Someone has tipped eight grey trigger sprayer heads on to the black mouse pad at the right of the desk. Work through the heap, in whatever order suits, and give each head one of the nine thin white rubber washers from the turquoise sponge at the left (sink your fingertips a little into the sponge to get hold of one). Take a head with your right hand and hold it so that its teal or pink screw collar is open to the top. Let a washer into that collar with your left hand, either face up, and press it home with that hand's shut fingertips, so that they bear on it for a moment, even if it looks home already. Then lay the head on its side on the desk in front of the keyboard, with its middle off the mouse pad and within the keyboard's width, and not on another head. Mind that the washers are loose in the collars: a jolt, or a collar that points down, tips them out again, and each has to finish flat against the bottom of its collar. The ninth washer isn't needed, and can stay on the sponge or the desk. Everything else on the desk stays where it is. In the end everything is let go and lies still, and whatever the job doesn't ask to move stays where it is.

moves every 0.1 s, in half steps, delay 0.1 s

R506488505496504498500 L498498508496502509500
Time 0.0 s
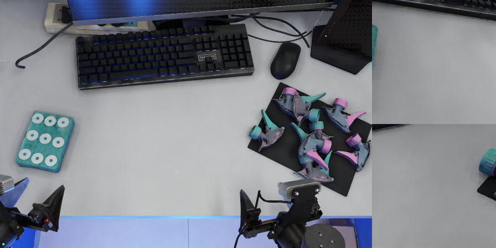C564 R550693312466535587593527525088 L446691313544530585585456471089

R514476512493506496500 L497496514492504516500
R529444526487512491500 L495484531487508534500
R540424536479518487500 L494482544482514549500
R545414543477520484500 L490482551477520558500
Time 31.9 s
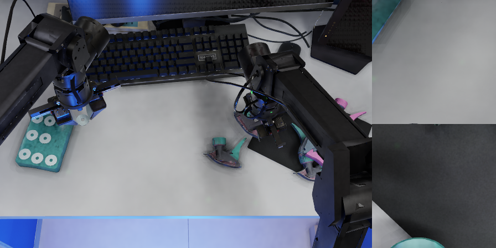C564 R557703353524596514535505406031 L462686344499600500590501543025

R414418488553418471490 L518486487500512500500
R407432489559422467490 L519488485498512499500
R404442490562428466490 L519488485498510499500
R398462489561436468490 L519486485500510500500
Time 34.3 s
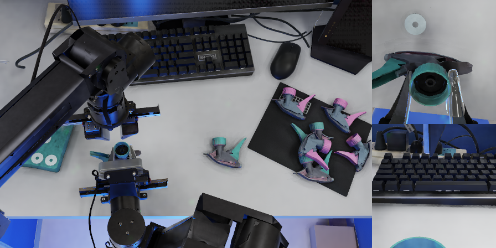C564 R481693333488503599599496512031 L479677330502600500599498514023

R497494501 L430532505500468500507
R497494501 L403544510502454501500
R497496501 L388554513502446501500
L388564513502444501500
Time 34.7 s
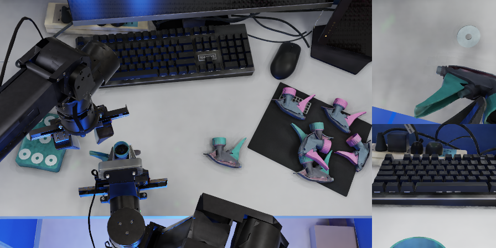C564 R480693333488502599599497512031 L463684329500600498594500534032

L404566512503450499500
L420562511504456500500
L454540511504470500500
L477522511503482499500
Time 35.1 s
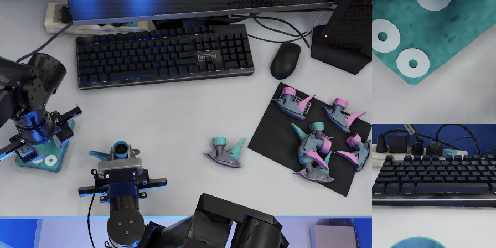C564 R480693333488502599599497512031 L445695330500600499579501561032

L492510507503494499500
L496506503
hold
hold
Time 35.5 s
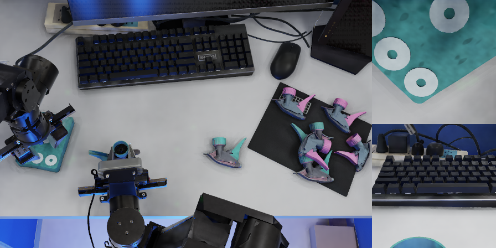C564 R480693333488502599599497512031 L443697331500600500576500565032

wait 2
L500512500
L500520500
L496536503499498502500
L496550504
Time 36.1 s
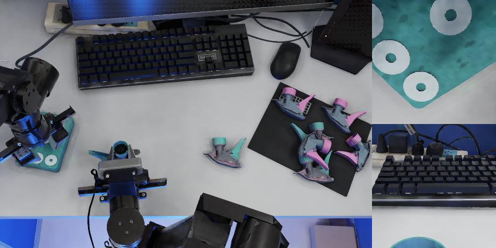C564 R480693333488502599599497512031 L443699331500600500576500565032

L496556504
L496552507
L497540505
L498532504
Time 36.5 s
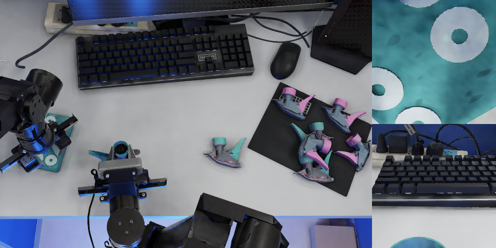C564 R480693333488502599599497512031 L442708331500600499576500565032

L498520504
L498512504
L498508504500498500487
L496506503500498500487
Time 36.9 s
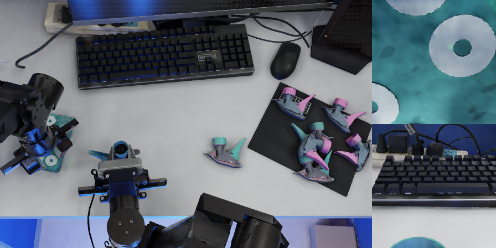C564 R480693333488502599599497512031 L442711331500600500576500565029

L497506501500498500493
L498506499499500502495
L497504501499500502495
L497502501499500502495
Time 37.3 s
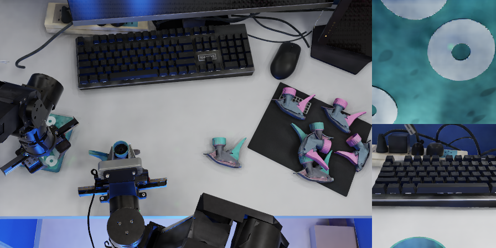C564 R480693333488502599599497512031 L442712331500600500576500565024

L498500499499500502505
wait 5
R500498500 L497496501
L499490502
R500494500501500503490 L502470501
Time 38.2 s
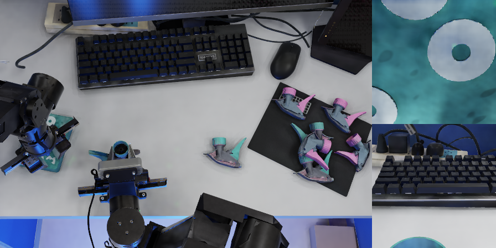C564 R480692333488502599599497512031 L442711332499600500576501565024

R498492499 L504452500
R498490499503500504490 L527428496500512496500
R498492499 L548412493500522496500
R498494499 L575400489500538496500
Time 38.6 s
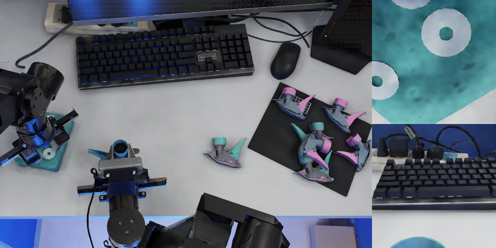C564 R480691333488501599599499512031 L444702333498600501578501563024

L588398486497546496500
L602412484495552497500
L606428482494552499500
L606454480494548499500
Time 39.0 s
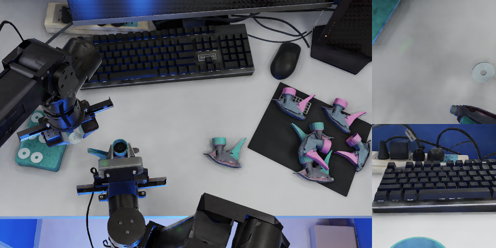C564 R480691333488501599599500512031 L462684333499600502592500538024

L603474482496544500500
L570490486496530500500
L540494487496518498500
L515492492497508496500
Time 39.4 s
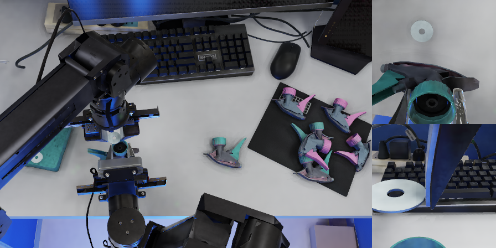C564 R480691333488501599599499512031 L479680331499600501599501515024

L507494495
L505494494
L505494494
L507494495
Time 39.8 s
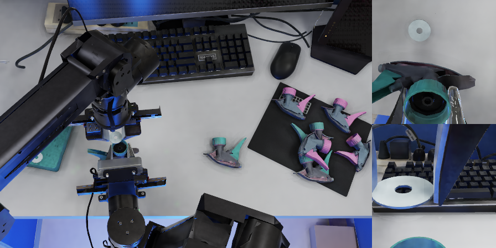C564 R480691333488501599599499512031 L479680331498600501599501514024

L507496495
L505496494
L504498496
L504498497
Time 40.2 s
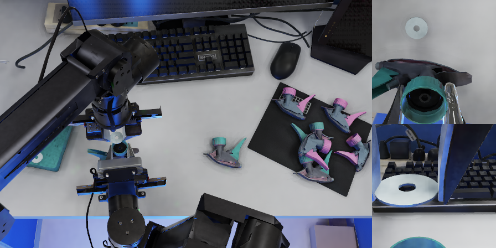C564 R480691333488501599599499512031 L480679331500600500599500513024

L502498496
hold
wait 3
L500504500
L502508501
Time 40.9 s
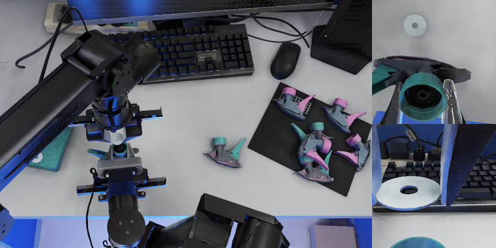C564 R480691333488501599599499512031 L480679330500600499599500513024

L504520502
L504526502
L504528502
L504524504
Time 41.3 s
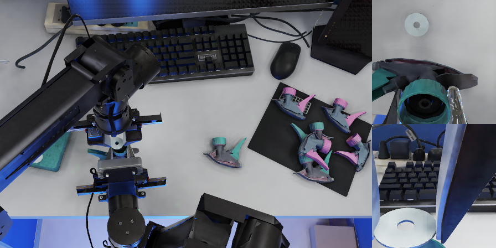C564 R480691333488501599599499512031 L480684330499600498599501512024

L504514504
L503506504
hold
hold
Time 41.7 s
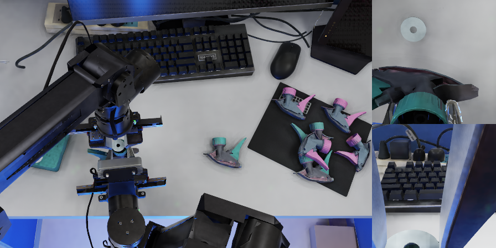C564 R480691333488501599599499512031 L480686330499600499599501512024

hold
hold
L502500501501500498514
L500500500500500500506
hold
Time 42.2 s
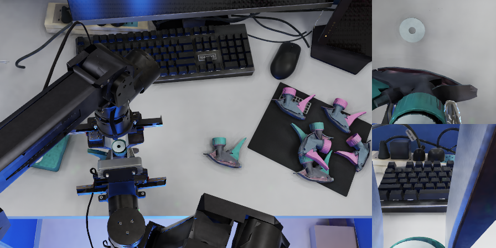C564 R480691333488501599599499512031 L480686330500600499599500512031

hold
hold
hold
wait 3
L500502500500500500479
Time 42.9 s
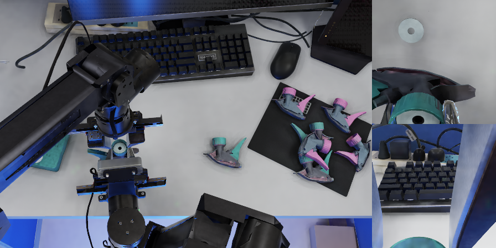C564 R480691333488501599599499512031 L480686330500600500599500512031

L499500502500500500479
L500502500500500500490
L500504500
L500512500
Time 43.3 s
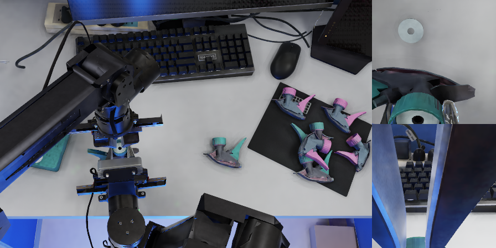C564 R480691333488501599599499512031 L480686330500600500599500512010

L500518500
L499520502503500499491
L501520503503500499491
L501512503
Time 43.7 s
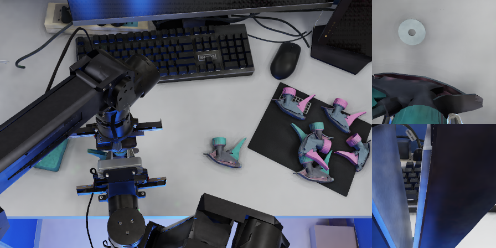C564 R480691333488501599599499512031 L480690330500600499599500512001

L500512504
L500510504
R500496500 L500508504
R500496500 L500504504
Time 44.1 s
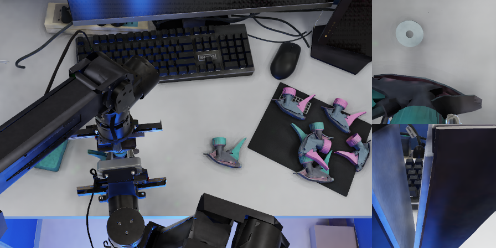C564 R480692333488501599599498512031 L480690330500600500599500512000

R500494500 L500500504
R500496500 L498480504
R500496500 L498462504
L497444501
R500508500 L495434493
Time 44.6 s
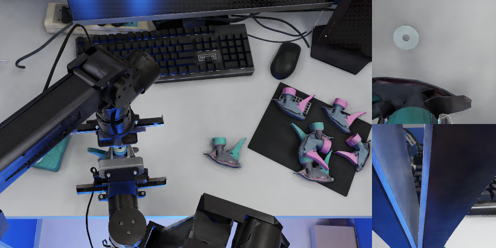C564 R480690333488499599599502512031 L481686332501600502599498512000

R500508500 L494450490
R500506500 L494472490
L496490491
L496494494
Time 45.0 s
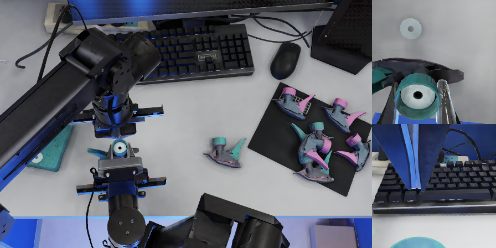C564 R480691333488500599599500512031 L481678331501600502599499512000

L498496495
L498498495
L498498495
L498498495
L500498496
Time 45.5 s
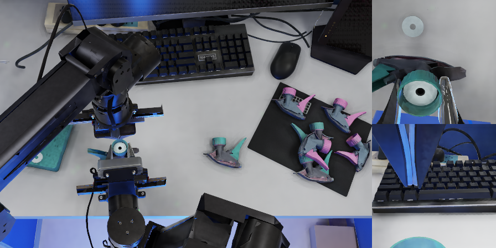C564 R480691333488501599599499512031 L480677331501600501599499512000

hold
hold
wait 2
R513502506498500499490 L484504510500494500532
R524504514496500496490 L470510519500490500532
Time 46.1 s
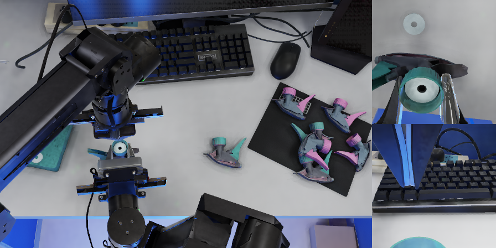C564 R480691333488501599599499512031 L480677331500600500599500512005

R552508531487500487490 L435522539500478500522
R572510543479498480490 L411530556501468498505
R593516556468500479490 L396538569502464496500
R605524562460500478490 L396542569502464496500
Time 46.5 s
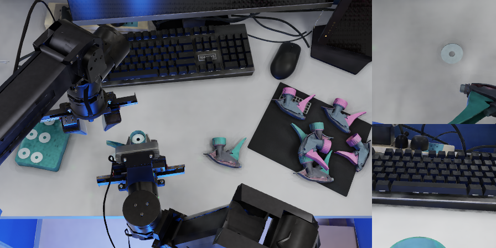C564 R491691339487512599599491514031 L466683338499600498596502528032

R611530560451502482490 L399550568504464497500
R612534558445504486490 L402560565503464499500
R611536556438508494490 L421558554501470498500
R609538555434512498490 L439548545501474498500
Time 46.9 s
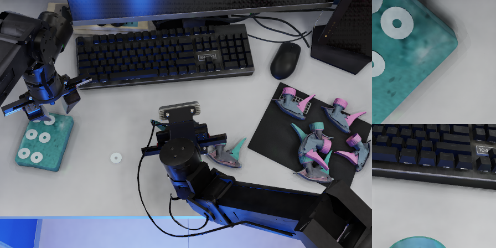C564 R513694352493542590598485515031 L446692350499600499586501551032

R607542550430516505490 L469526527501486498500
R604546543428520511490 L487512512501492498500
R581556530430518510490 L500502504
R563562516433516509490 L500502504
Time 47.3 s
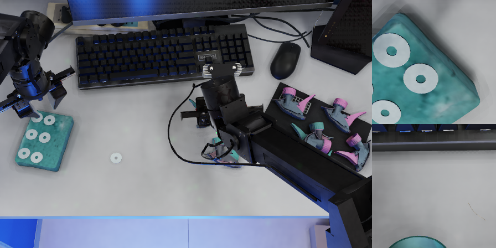C564 R533699364499576565600495507031 L439697354500600499581501558032

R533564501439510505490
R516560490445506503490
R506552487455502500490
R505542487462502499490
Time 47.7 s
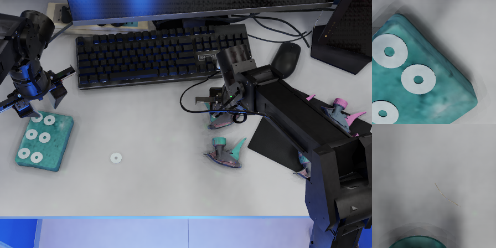C564 R539710366500594534600500502031 L440697354500600499581500559032

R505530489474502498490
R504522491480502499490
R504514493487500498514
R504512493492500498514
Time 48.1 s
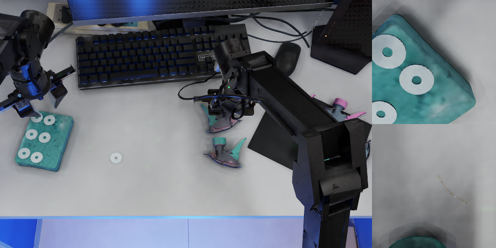C564 R539714366500598520600500502032 L440697355500600500581500559032

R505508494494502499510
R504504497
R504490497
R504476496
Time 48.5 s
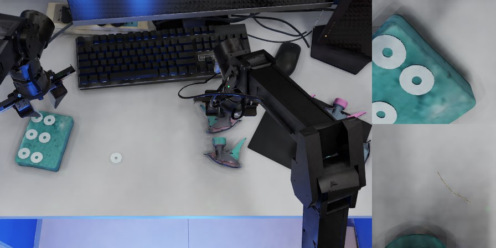C564 R539714365500598518600500502043 L440697355500600500581500559032

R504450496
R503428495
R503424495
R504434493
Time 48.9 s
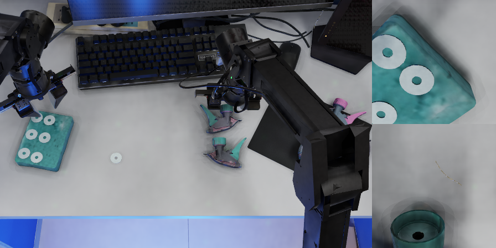C564 R539705365500598518600500502043 L440697355500600500581500559032

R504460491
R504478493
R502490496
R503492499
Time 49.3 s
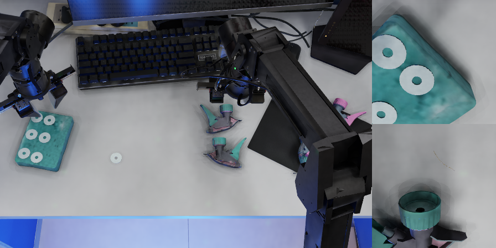C564 R540698364500599517600500502043 L440697355500600500581500559032

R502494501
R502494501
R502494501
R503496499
